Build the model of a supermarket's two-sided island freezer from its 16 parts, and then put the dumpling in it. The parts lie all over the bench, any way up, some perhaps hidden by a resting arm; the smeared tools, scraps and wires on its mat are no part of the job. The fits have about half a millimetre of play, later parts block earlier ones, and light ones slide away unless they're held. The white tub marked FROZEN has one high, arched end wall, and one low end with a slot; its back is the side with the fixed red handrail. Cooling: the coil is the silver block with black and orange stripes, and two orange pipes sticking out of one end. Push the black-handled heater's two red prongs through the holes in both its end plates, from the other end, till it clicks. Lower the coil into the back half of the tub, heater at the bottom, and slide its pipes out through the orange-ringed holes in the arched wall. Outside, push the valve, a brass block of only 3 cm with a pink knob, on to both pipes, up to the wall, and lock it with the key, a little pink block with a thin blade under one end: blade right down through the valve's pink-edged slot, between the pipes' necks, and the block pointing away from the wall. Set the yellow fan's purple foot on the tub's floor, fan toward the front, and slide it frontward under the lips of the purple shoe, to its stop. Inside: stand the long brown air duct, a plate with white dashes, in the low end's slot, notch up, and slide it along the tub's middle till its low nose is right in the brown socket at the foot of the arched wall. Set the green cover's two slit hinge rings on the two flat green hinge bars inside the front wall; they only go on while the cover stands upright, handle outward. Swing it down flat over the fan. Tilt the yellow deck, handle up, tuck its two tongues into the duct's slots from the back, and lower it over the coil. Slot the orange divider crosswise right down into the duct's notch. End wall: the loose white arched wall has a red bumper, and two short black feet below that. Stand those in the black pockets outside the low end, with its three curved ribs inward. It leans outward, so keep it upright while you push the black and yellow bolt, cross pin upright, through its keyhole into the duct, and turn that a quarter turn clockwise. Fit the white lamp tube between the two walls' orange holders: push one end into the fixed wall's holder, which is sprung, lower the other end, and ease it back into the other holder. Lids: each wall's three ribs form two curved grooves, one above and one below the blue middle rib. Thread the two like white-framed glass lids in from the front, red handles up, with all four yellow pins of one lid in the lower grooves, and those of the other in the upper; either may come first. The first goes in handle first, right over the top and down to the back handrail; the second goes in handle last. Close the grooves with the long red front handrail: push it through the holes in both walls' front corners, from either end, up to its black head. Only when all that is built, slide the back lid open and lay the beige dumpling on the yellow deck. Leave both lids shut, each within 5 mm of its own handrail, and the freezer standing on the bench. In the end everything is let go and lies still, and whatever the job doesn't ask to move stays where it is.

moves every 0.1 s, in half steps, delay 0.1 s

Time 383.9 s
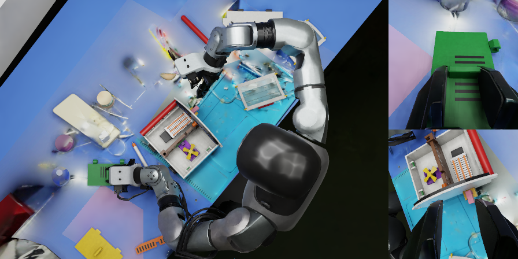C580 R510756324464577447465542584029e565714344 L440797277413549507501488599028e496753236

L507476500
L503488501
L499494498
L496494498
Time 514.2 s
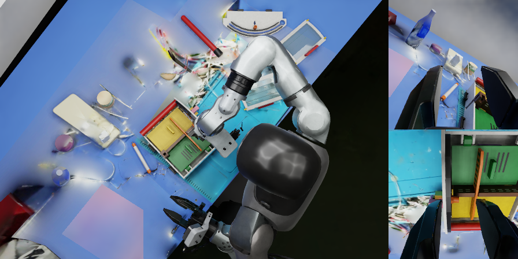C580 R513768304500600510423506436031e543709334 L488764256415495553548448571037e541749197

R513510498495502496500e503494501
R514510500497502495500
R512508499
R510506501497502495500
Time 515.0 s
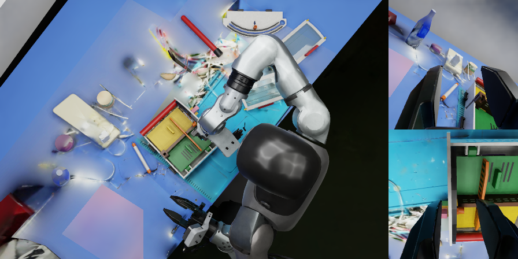C580 R516771304503600506423506437031e544709334 L488764256415495553548448571037e541749197

R509508499
R509506499497502495500
R509508499
R511508498
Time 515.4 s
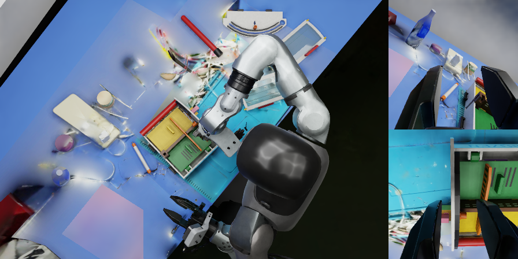C580 R517772303504600505423506436031e545709335 L488764256415495553548448571037e541749197

R512508499497500495500
R507504500
R506502501
hold
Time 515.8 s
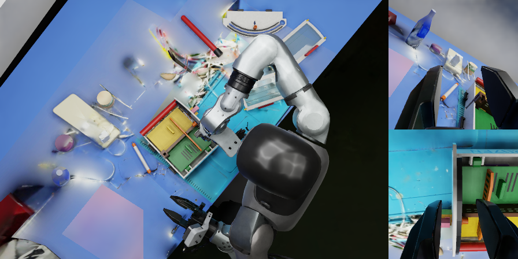C580 R518773303506600503424507436031e545710335 L488764256415495553548448571037e541749197

R504502502
R503502501
hold
hold
R506502501
R506502501
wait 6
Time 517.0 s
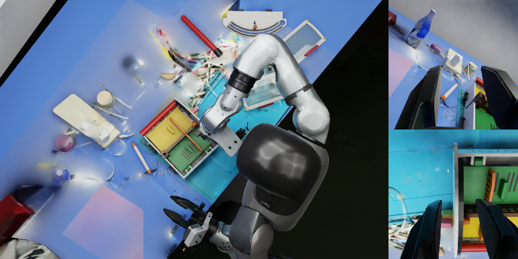C580 R519773303506600503423507436031e545710335 L488764256415495553548448571037e541749197

R499508498
R499514498
R497518499
R496516501
R494514502
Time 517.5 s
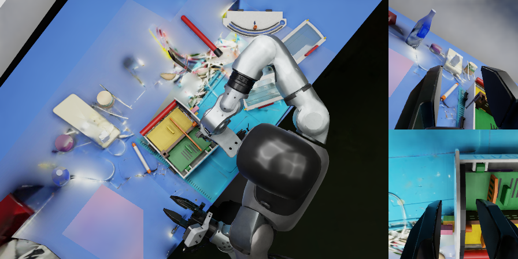C580 R520775303508600502423508436031e545711335 L488764256415495553548448571037e541749197

R496512501
R496512501
R496512501
R494510502
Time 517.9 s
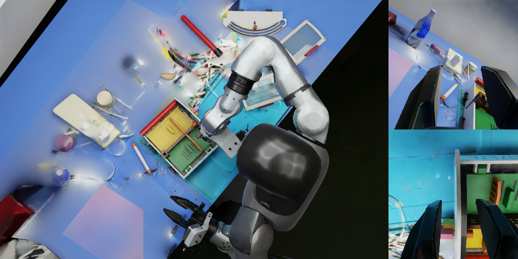C580 R520777303508600502423508437031e544713335 L488764256415495553548448571037e541749197

R494510502
R496508501
R496508501
R496508501
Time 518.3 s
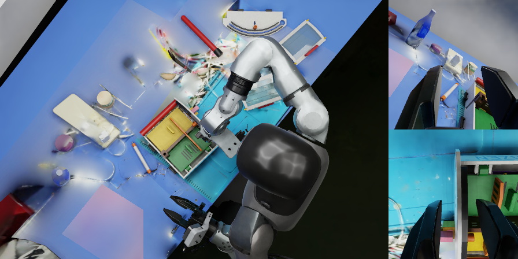C580 R520779303508600502423508437031e544714335 L488764256415495553548448571037e541749197

R494510499
R494510499
R496508501
R496508501
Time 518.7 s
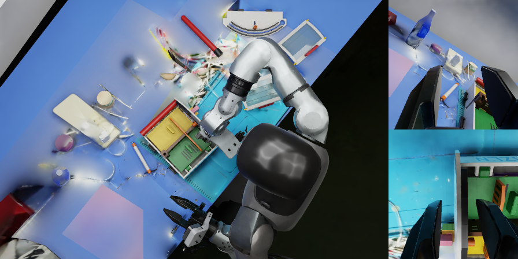C580 R519780303508600502423508437031e543715335 L488764256415495553548448571037e541749197

R496508501
R496510501
R496506501
R497502499
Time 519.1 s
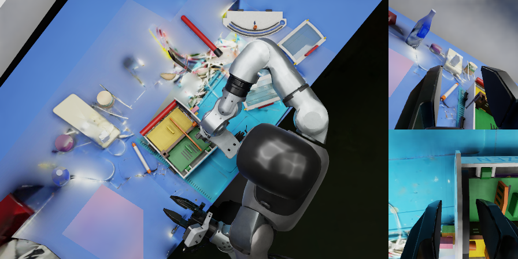C580 R519782303508600502423508437031e543716335 L488764256415495553548448571037e541749197

hold
hold
R496500501
R496500501
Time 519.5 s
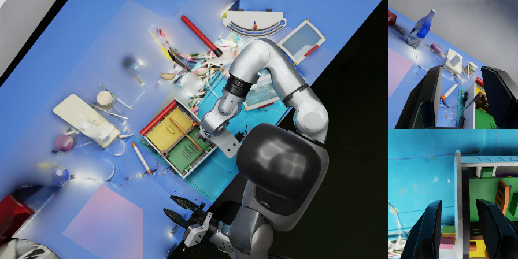C580 R519782303508600502423507437031e543716335 L488764256415495553548448571037e541749197

hold
hold
R497500499499498503469
R499500498499500503469
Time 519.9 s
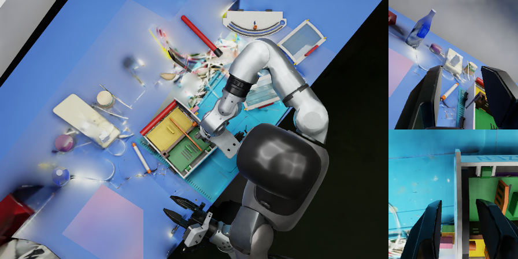C580 R519782303507600503423507437024e543716335 L488764256415495553548448571037e541749197

R499500498499500503484
R500500500500500500491
R500500500500500500491
R500500500500500500491
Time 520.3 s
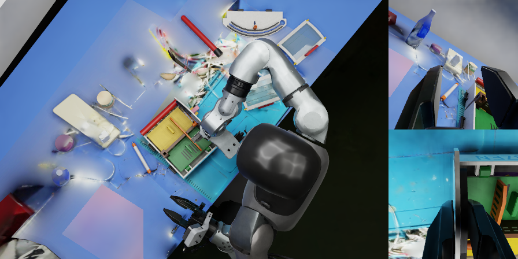C580 R519782303506600502423506436011e543716335 L488764256415495553548448571037e541749197

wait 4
R502500511500494500491
R504498521500486500491
R506498527500482500491
R504498531502482499491
R501498533503482501491
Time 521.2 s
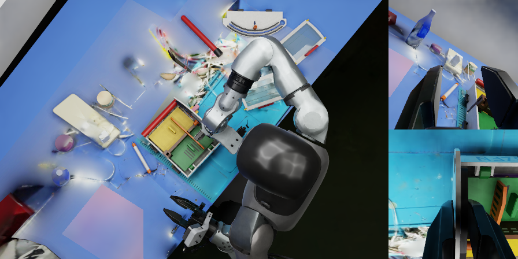C580 R520782305507600502429506429010e545715336 L488764256415495553548448571037e541749197

R500496536501482502491
R497496535502482503491
R496498534502482503491
R493498533502484503491
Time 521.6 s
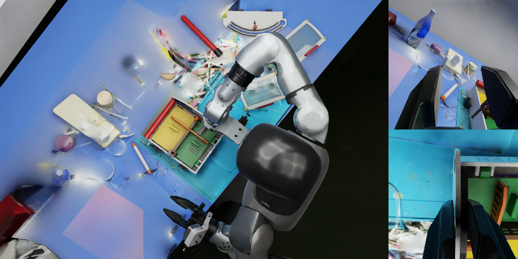C580 R521782310508600502439507421010e548714338 L488764256415495553548448571037e541749197

R493496536502482503491
R493496536502484503491
R493496536502484503491
R491498537503484505491
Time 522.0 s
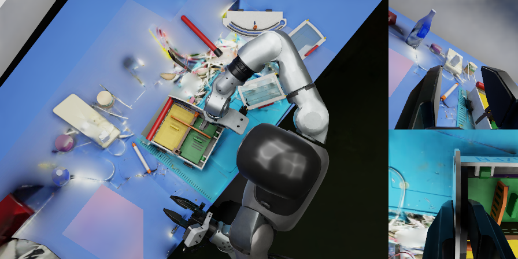C580 R521782314508600503449506414010e550713339 L488764256415495553548448571037e541749197

R490498535503484505491
R488496537503484505491
R488496537502484503491
R491496530502492503491
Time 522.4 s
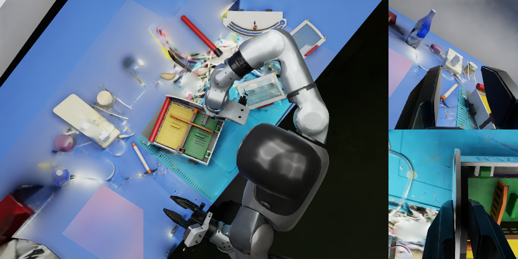C580 R521782319507600503460506409010e551712339 L488764256415495553548448571037e541749197

R492498527502492503491
R491496526502492503491
R489496527502492503491
R489496527503494505491
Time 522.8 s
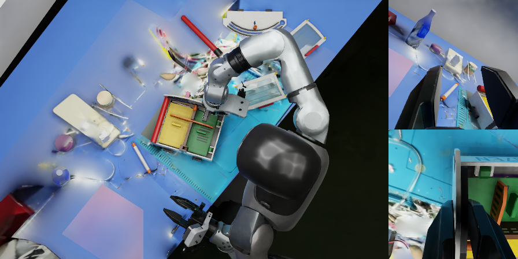C580 R521782322507600504468506406010e551712339 L488764256415495553548448571037e541749197

R488496525502494506491
R489496524502494506491
R489496524502496503491
R488496522502498503491
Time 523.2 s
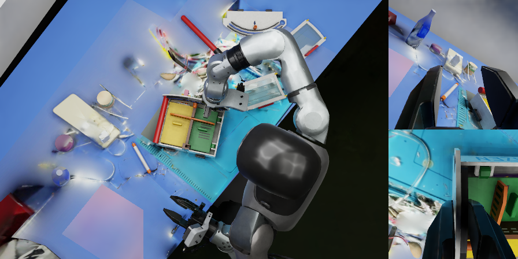C580 R520782324506600504474505404010e551712339 L488764256415495553548448571037e541749197

R487496521502498503491
R489496519502498506491
R489496519502498506491
R489496519503498505491
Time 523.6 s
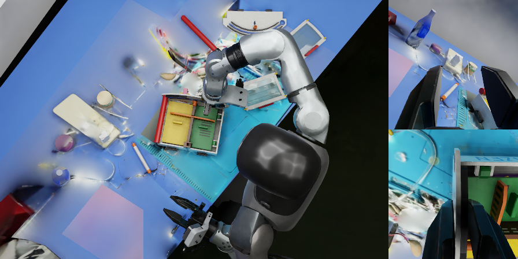C580 R520782326506600504478505403011e551712339 L488764256415495553548448571037e541749197

R488496518502498503491
R488496518
R489496517501498504491
R489496517
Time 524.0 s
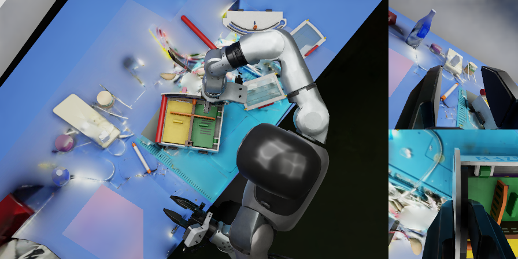C580 R520782328506600504482505402011e551712339 L488764256415495553548448571037e541749197

R489496517502498503491
R489496517502498503491
R491496518502498503491
R490496514
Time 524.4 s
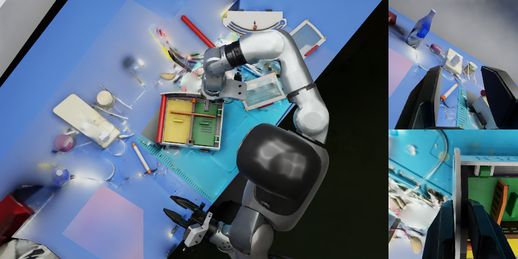C580 R519782329506600505485505401011e550712339 L488764256415495553548448571037e541749197

R491496511
R491496508502504506491
R491496508502504506491
R491496508501504504491
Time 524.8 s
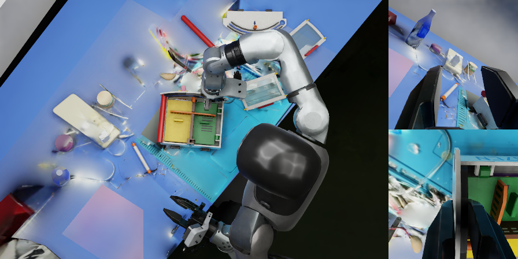C580 R519782330506600505487506401010e550712339 L488764256415495553548448571037e541749197

R491496508
R491496508
R491496508
R491496508
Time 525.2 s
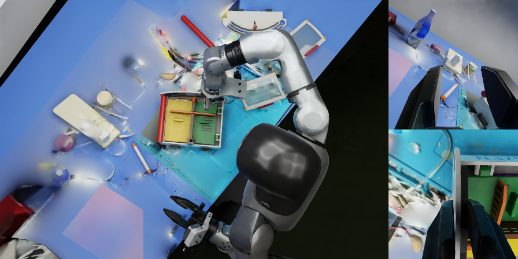C580 R519782330505600505487505401011e550712339 L488764256415495553548448571037e541749197

R492496506
R493496504
R493496504
R493496504
R493496504
R493496504
R493496504
R493498504
R495498503
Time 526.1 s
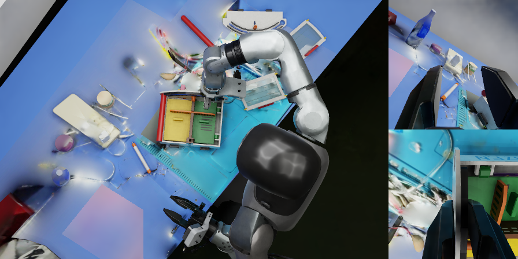C580 R519782331505600505486505401011e550712339 L488764256415495553548448571037e541749197

R495498503
R496498501
R496498501
R494498502
R498500501
R503502501500500500491
R500502500500500500528
R500500500500500500528
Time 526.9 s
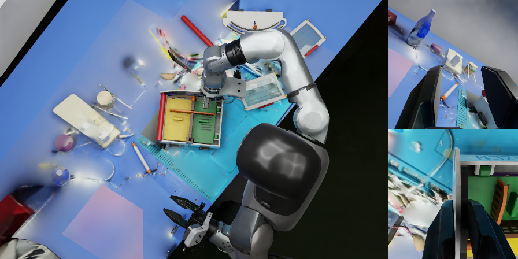C580 R518782331504600505485505401014e551712339 L488764256415495553548448571037e541749197

R506502498501498497521
R509502496
R508502494499496496500
R508502494499496496500
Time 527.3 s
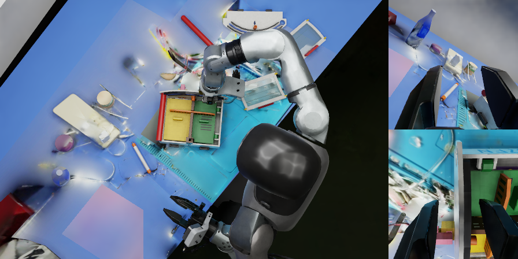C580 R517782332503600505483505402037e551712339 L488764256415495553548448571037e541749197

R508502494
R508490494
R508478494
R509480492498496497500
R511480491497496495500
R512476492498496494500
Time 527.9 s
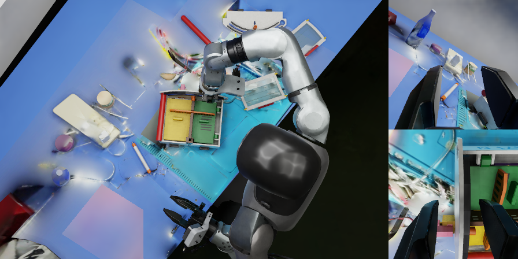C580 R517779332502600505484506402037e551710339 L488764256415495553548448571037e541749197

R509478492498496494500
R510478493
R510474493
R510480493
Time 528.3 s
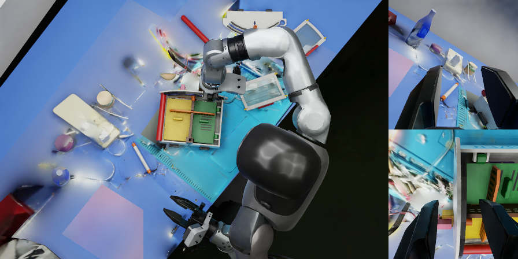C580 R517774332502600505484506401037e552708339 L488764256415495553548448571037e541749197

R511492495
R511500495
R508500494
R508500494
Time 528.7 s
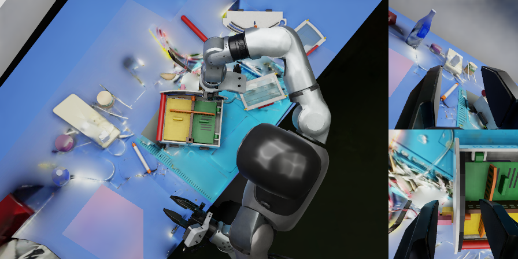C580 R517772332503600505484505401037e552706338 L488764256415495553548448571037e541749197

R508502494
R508502494
R508502494
R508502494
R508502494
R508502494
R508502494
R508502494
R508502494
R505502497
R503500498
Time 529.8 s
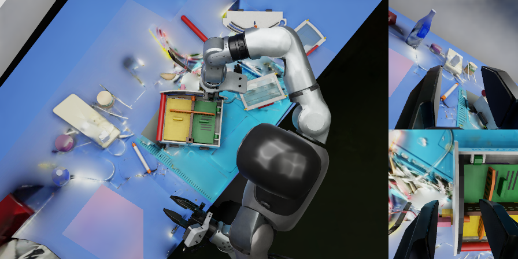C580 R518772331504600505485505401037e552706338 L488764256415495553548448571037e541749197

hold
hold
hold
R502492503497506509500
R507484510493512519500
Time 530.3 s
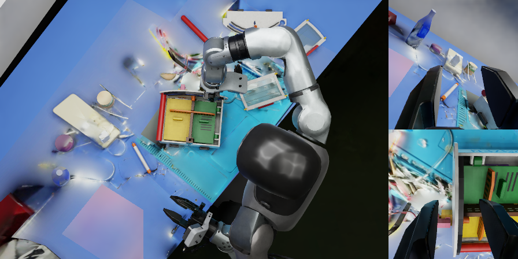C580 R518772331504600505485505401037e553706339 L488764256415495553548448571037e541749197

R507484510494514521500
R506492508497510514500
R504498507498508511500
R506500508498506508500
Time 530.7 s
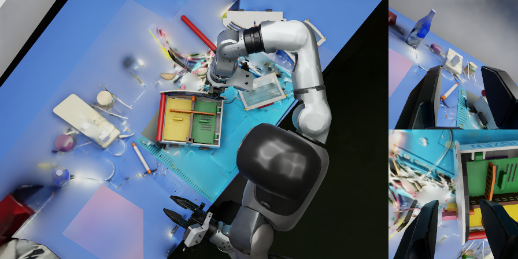C580 R520769333495600501476500403037e560705341 L488764256415495553548448571037e541749197

R506500508500506507500
R504500507499504506500
R504500507499504506500
R503502508501504504500
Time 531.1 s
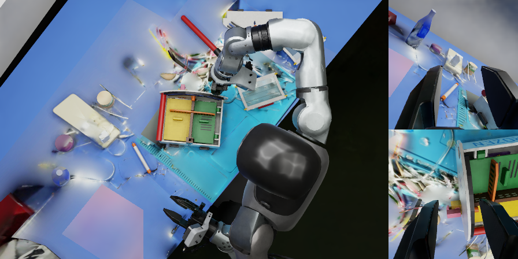C580 R521769335490600501472498404037e564705342 L488764256415495553548448571037e541749197

R504502507501504504500
R506504508501504504500
R507504510499504503500
R504504509499504503500
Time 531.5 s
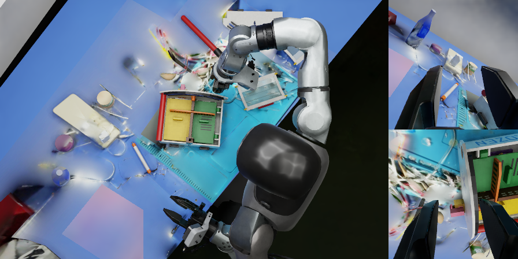C580 R522769336488599501470497405037e567705342 L488764256415495553548448571037e541749197

R504502509501504504500
R504502509501506504500
R504502507
R504504507499504503500
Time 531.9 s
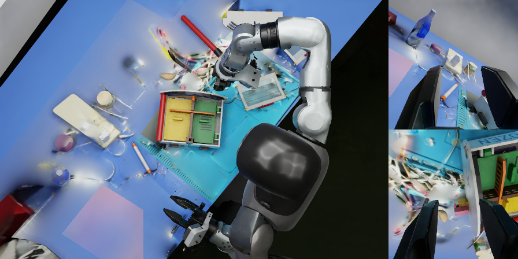C580 R523769338486599501467496406037e569705342 L488764256415495553548448571037e541749197

R506504508501504504500
R503502505
hold
hold
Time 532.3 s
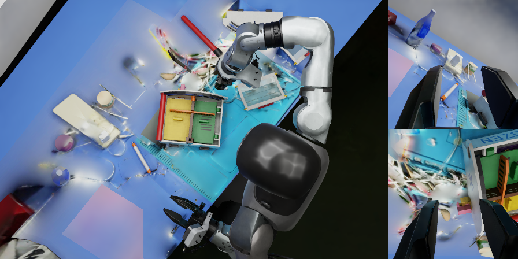C580 R524769338484599501465496407037e571705342 L488764256415495553548448571037e541749197

hold
hold
hold
hold
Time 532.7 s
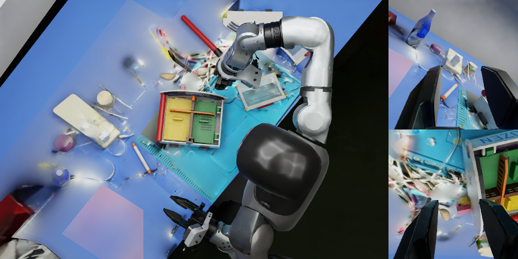C580 R524769338484599501465495406037e571705342 L488764256415495553548448571037e541749197

hold
R499502503e500502500
R495506503e498506501
R490508507502504503500e498510504
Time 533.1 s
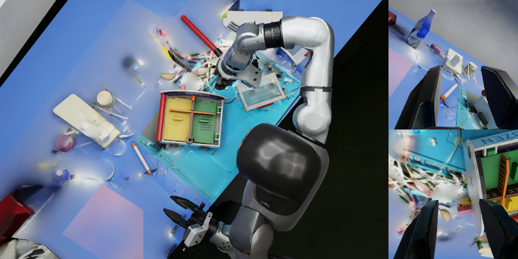C580 R524769339484599502465496407037e571706342 L488764256415495553548448571037e541749197

R482512509504504507500e498514504
R474512515508506512500e499520506
R469516518509508513500e497526507
R463516520511512517500e497530507
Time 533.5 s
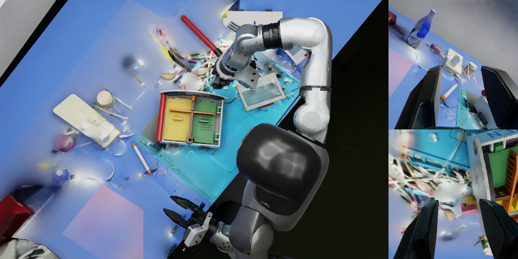C580 R522772340481598504462496408037e571709343 L488764256415495553548448571037e541749197

R459516525511516519500e499534506
R458514530512520521500e502538506
R461514535512524521500e506542506
R464510543513530523500e509544503
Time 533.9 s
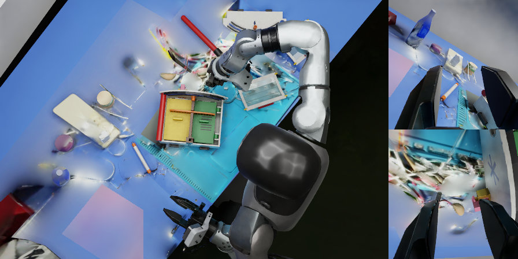C580 R519777343475596510454497411037e571715344 L488764256415495553548448571037e541749197

R470508549513534523500e516546502
R478506558513540523500e521546498
R488506565513544523500e526546495
R504504574513548520500e532544493
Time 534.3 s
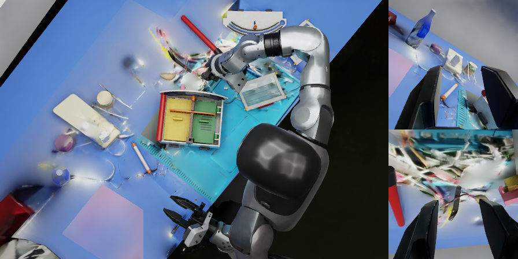C580 R517782350470593521436497423037e574724345 L488764256415495553548448571037e541749197

R519504579515552519500e534542489
R534500583516556516500e537536487
R548500583516556513500e539532486
R562496582517556511500e539528483
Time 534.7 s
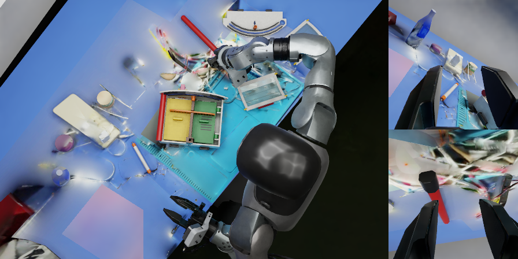C580 R525787364474589539413496451037e582733342 L488764256415495553548448571037e541749197

R574496578516556506500e541524482
R580492574518554505500e538520482
R583490567518550502500e536516481
R583488556517544501500e534512482
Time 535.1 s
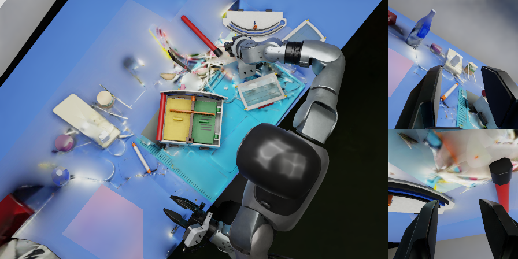C580 R538789374487585551402498479037e588737339 L488764256415495553548448571037e541749197

R574488547514538500500e528508484
R565488536512532499500e523504487
R549488527509524499500e518502491
R533490517506516498500e510502493
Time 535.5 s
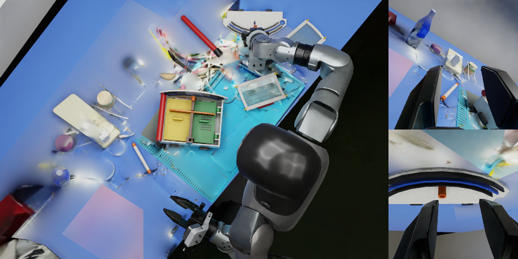C580 R554789382504581559400500506037e594739336 L488764256415495553548448571037e541749197

R513494508504508499500e505502497
R505496504
hold
hold
